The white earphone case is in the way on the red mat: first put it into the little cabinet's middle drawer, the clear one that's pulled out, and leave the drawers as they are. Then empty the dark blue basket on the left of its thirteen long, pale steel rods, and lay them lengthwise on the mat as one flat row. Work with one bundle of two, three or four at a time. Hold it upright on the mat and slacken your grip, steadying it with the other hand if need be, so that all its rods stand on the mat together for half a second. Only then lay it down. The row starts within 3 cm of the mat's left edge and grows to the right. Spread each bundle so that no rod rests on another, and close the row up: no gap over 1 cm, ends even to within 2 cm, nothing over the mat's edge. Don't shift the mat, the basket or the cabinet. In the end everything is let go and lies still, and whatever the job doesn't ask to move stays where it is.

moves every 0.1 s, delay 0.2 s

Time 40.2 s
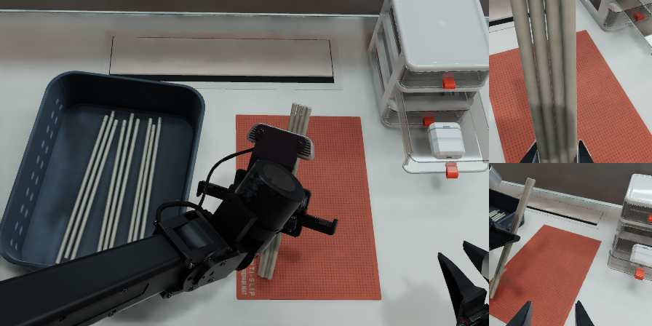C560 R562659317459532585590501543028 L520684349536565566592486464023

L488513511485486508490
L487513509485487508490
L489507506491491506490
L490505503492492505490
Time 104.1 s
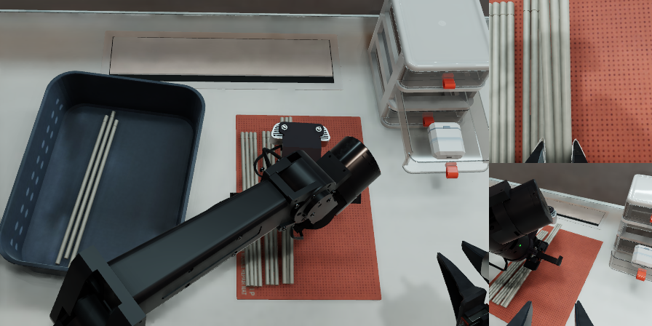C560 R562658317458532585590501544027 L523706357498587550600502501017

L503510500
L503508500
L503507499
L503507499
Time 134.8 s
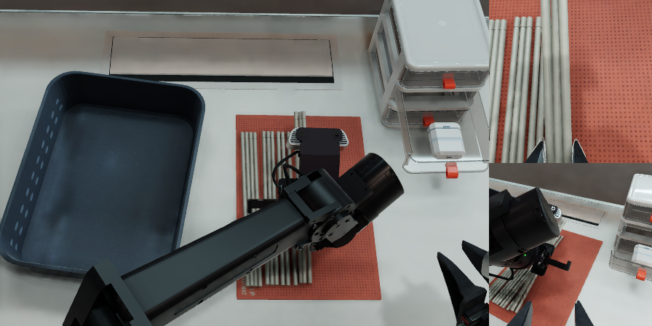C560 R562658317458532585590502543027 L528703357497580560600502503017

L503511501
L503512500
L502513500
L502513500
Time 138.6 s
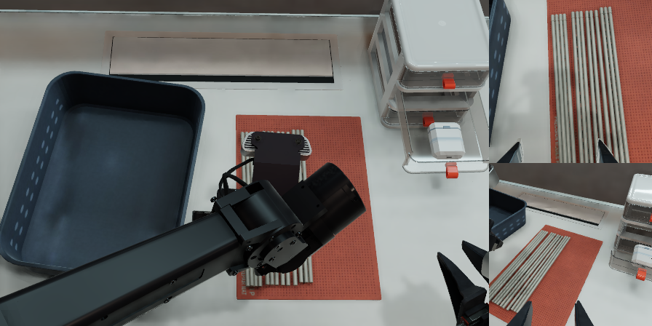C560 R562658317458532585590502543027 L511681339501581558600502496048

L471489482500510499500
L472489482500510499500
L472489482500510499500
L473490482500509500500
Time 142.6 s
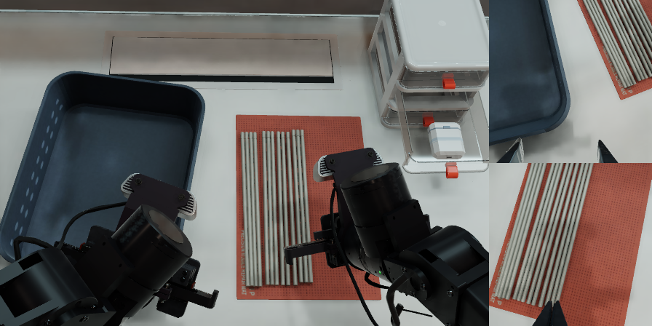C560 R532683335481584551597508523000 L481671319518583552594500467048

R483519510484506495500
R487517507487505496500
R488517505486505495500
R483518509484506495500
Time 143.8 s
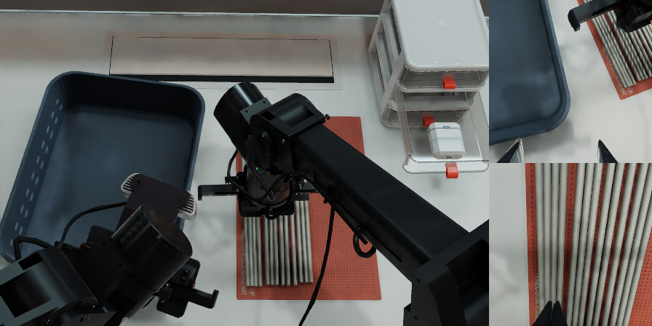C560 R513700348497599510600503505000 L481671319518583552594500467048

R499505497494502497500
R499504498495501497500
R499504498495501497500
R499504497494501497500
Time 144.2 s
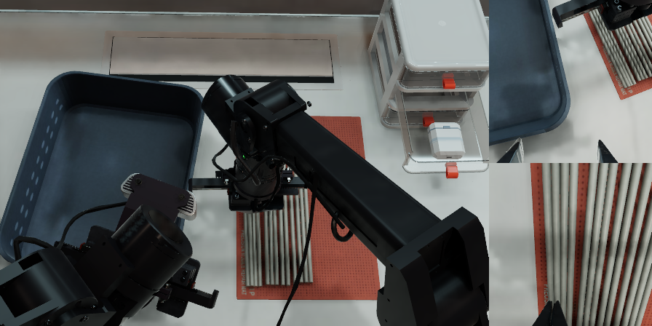C560 R510702349498600504600502503000 L481671319518583552594500467048

R500503497495501497500
R503502495496501498500
R504500495497500498500
R504499495
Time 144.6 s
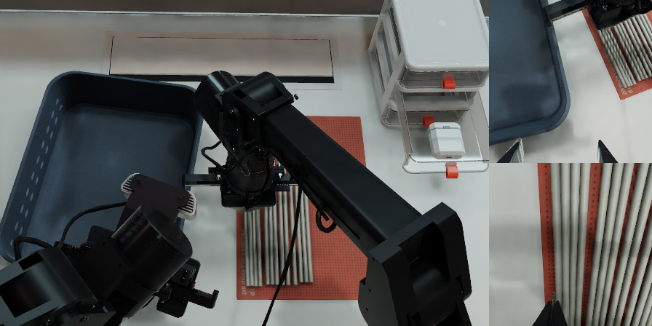C560 R509704350500600500600500502000 L481671319518583552594500467048

R505499496
R505500496
R505500496
R504500497
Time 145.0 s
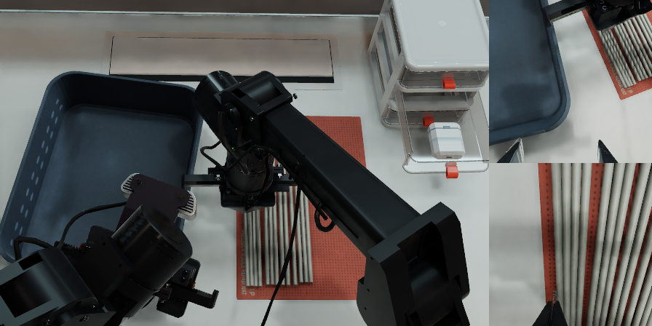C560 R509704350500600499600500502000 L481671319518583552594500467048

R503500498
hold
hold
hold
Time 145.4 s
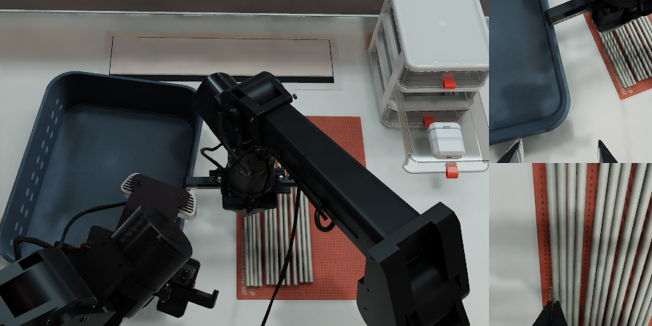C560 R509704349501600497600499502000 L481671319518583552594500467048

hold
R499503500
R499507500
R499508501
R498507502
R497507502
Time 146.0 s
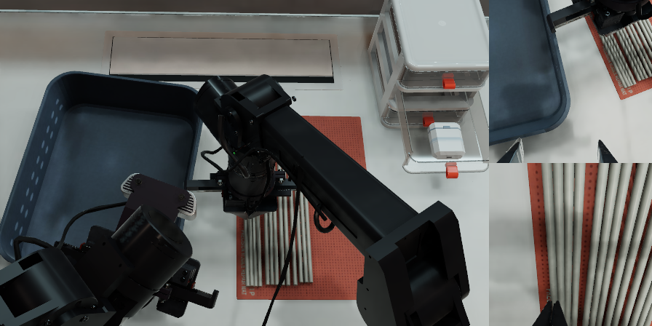C560 R510706348501600497600499502000 L481671319518583552594500467048

R498508501
R498510501
R498507501
R498504501
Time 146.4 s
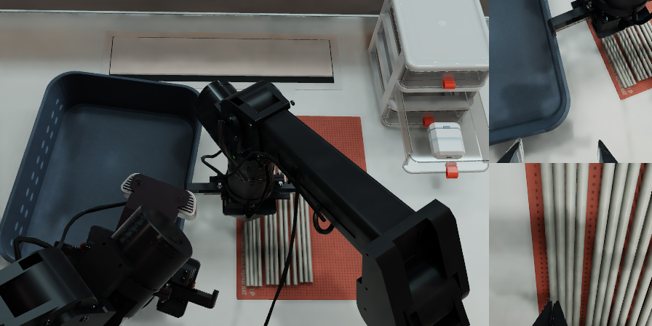C560 R509708348501600497600499502000 L481671319518583552594500467048

R498503500
R498503500
R498502500
R499503501
R499502501
hold
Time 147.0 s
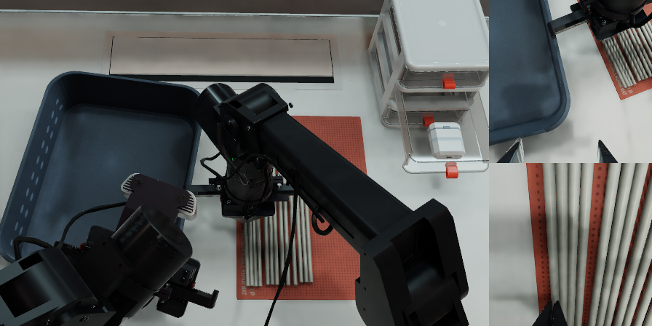C560 R509709348501600497600499502000 L481671319518583552594500467048

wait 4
R500502500
R500504500
R500506500
R501507499
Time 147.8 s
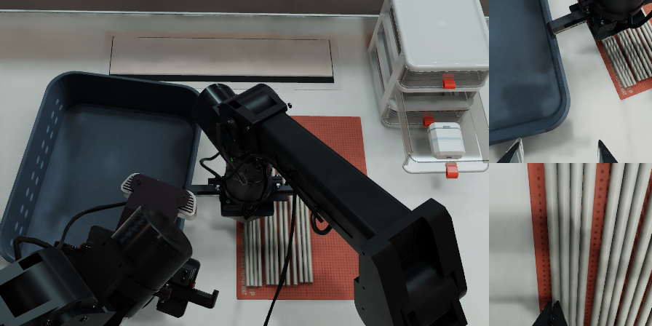C560 R509710349501600498600500502000 L481671319518583552594500467048

R501507499
R500507499
R500500500
hold
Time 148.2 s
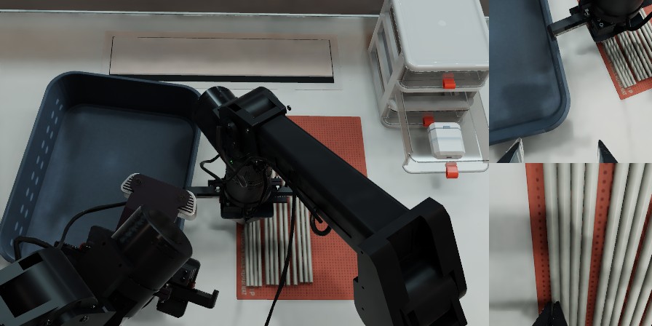C560 R509711349500600498600500502000 L481671319518583552594500467048

hold
hold
hold
hold
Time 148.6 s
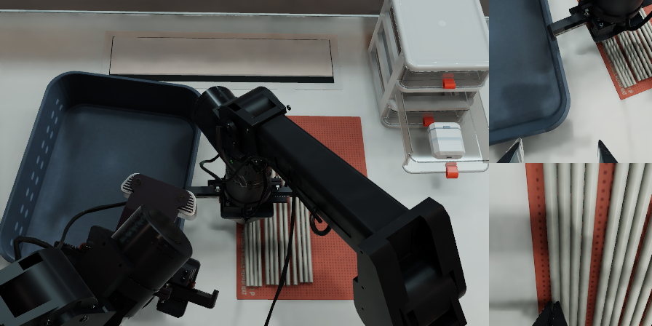C560 R509711349501600497600499502000 L481671319518583552594500467048

R500501500
R500502500
hold
R498502500
R496502500
R495502500
R494502500
R492502500
R491501500
R491501500
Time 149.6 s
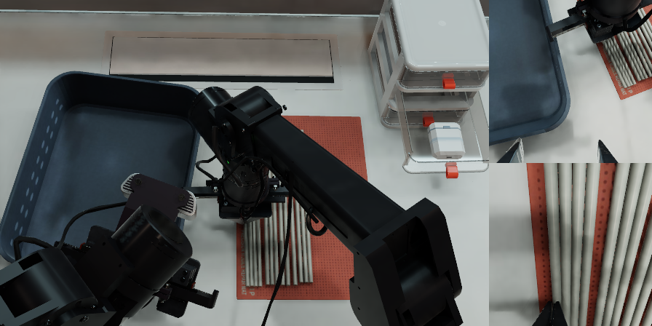C560 R508711349502600498600498501000 L481671319518583552594500467048

R494500500
R496499500
R498501499
hold
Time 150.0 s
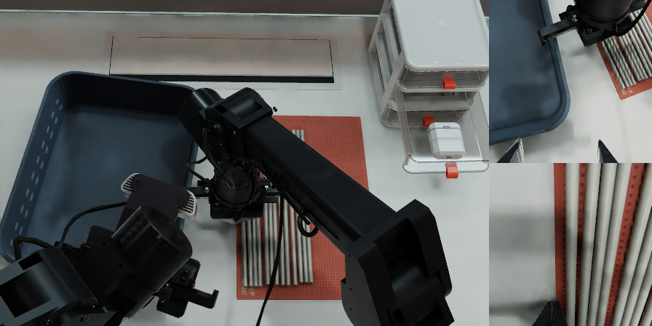C560 R505712349502600498600499502000 L481671319518583552594500467048

R500502499
R500500500
R500500500
hold
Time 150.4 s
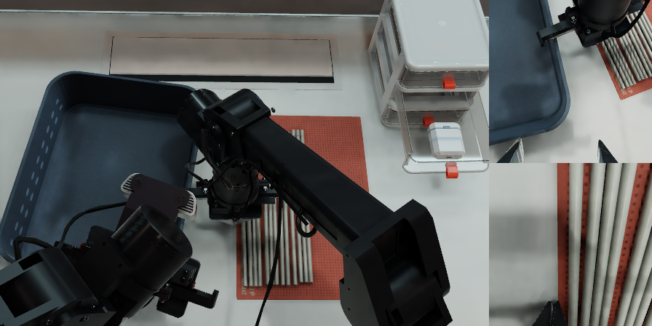C560 R505712349502600498600498502000 L481671319518583552594500467048

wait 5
R500486500
R501472499
R512466493507498501540
R524467486514496502540
R528466487520494504540
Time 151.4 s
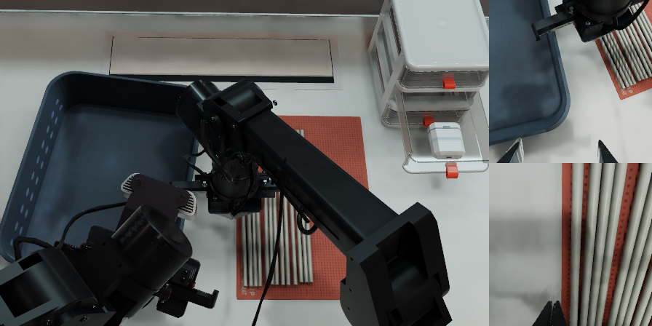C560 R505707348501600498600499502005 L481671319518583552594500467048

R526469492523493506521
R527474491523493505508
R528475491523493505500
R528473492523493505500
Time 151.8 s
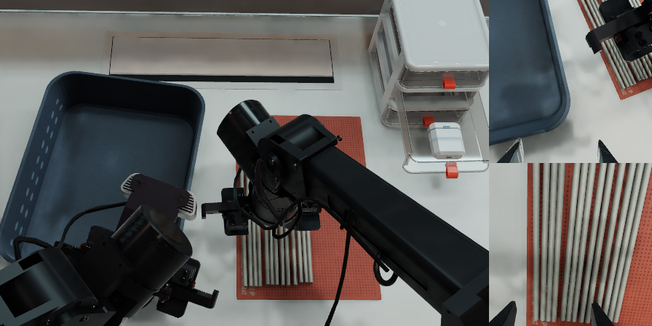C560 R516696340495598518600504509049 L481671319518583552594500467048

R528472491523493505500
R528473491523494504500
R528473490522494504500
R528472490522493504500
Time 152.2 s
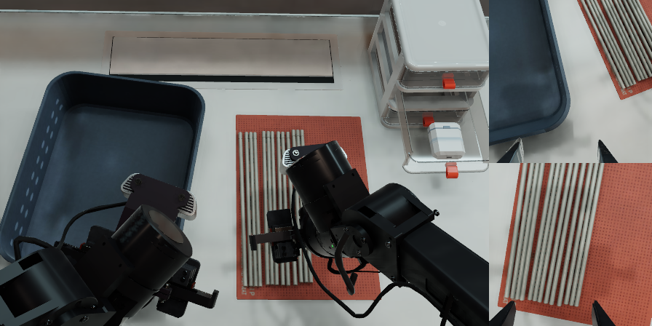C560 R528687334486590541598507518050 L481671319518583552594500467048

R528472489522493504500
R527472488522493504500
R526473487522493504500
R526472487522492504500
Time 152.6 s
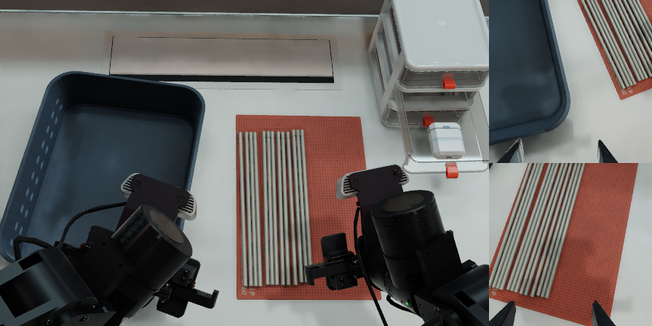C560 R540677329478575562596507526050 L481671319518583552594500467048

R526472486522492504500
R526472486522492503500
R525472485522491503500
R522474486520491503500
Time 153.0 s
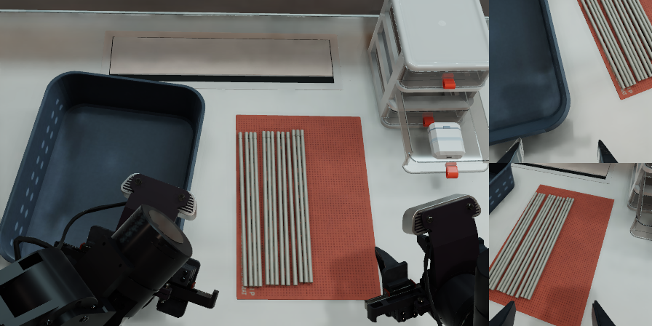C560 R552668323469555577594506533050 L481671319518583552594500467048

R519475486519491502500
R508484492512493501500
R499491497506494500500
R497496500503496499500
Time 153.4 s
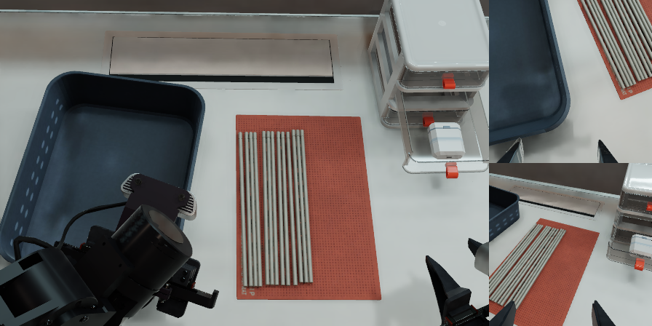C560 R562659317462535585592503540050 L481671319518583552594500467048

R499497501502498499500
R499497501
R499497502
R499497501
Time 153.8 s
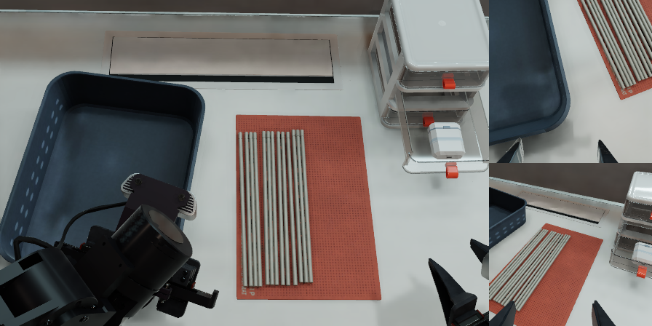C560 R562659317459533585590502543050 L481671319518583552594500467048

R500497501
hold
hold
hold
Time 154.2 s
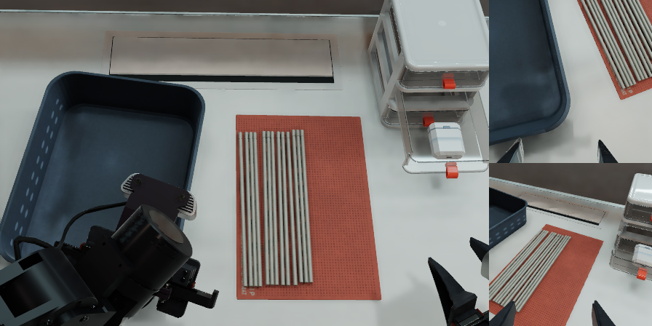C560 R562658317458533585590502544050 L481671319518583552594500467048

hold
hold
hold
hold
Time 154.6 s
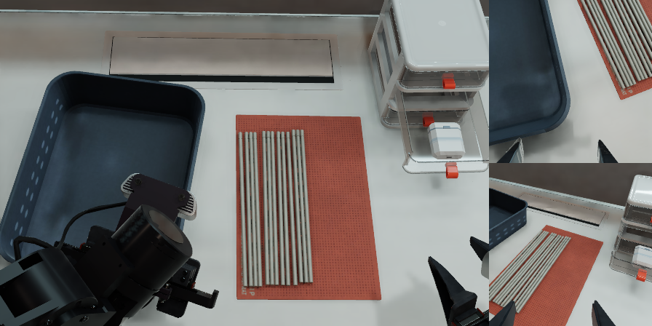C560 R561658317458532585590501544050 L481671319518583552594500467048

hold
hold
hold
hold
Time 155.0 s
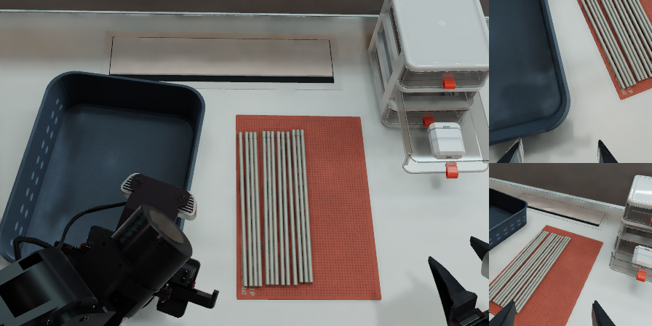C560 R561658317458532585590501544050 L481671319518583552594500467048

hold
hold
hold
hold
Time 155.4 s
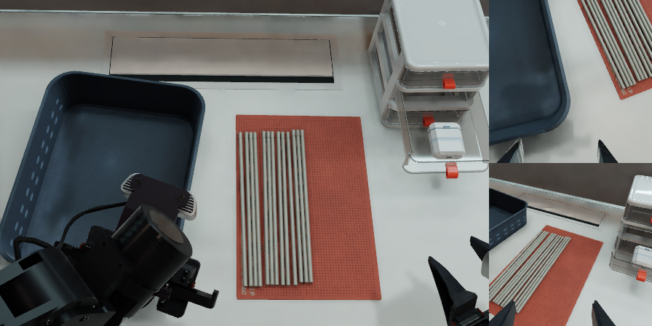C560 R561658317458532585590501544050 L481671319518583552594500467048

done
